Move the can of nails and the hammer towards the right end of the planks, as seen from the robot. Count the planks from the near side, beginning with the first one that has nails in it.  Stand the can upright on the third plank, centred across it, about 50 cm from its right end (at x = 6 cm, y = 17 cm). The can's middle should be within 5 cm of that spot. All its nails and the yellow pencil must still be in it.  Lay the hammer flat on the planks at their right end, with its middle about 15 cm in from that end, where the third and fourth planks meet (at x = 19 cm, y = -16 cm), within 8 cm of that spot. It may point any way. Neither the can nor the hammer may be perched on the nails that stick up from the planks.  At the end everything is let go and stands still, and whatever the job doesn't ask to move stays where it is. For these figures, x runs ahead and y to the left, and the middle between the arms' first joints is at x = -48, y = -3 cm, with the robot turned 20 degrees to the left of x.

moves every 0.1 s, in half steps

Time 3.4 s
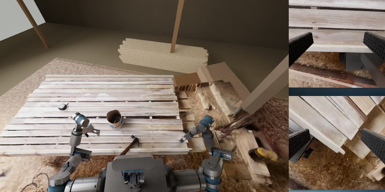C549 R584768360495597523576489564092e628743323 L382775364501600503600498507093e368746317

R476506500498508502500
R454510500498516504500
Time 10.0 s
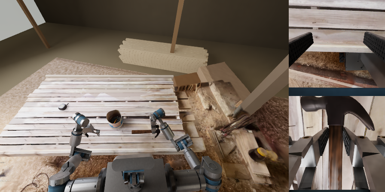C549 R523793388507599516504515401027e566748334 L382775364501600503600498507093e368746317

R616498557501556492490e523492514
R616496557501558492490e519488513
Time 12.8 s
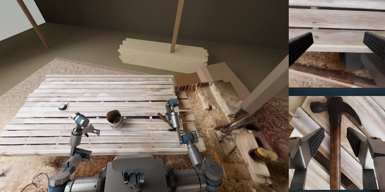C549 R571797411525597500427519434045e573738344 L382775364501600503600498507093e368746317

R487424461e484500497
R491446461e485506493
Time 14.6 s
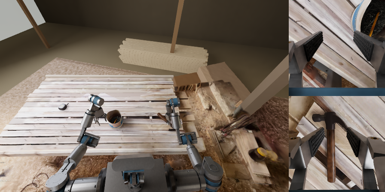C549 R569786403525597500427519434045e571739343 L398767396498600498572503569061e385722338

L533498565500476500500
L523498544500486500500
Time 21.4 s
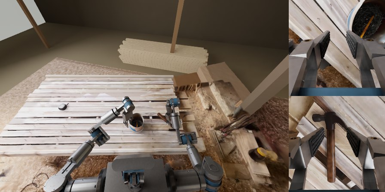C549 R569786403525597500427519434045e571739343 L461763386497600497565504576033e410703344

hold
hold
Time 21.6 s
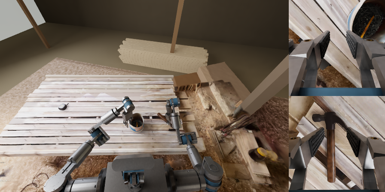C549 R569786403525597500427519434045e571739343 L461763386497600497565504576033e410703344

hold
hold
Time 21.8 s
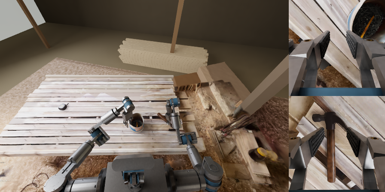C549 R569786403525597500427519434045e571739343 L461763386497600497565504576033e410703344

hold
hold
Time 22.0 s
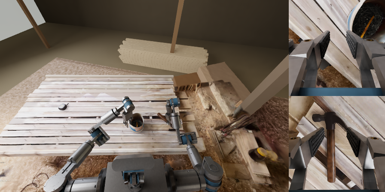C549 R569786403525597500427519434045e571739343 L461763386497600497565504576033e410703344

hold
hold
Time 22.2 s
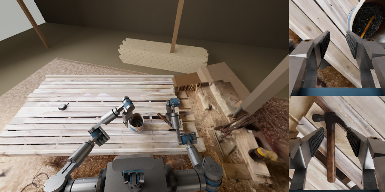C549 R569786403525597500427519434045e571739343 L461763386497600497565504576033e410703344

hold
hold
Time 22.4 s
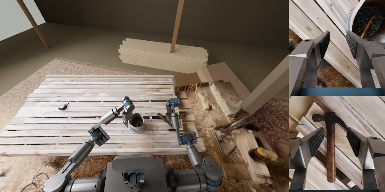C549 R569786403525597500427519434045e571739343 L461763386497600497565504576033e410703344

hold
hold
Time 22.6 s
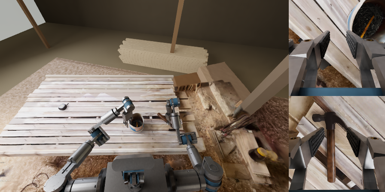C549 R569786403525597500427519434045e571739343 L461763386497600497565504576033e410703344

done
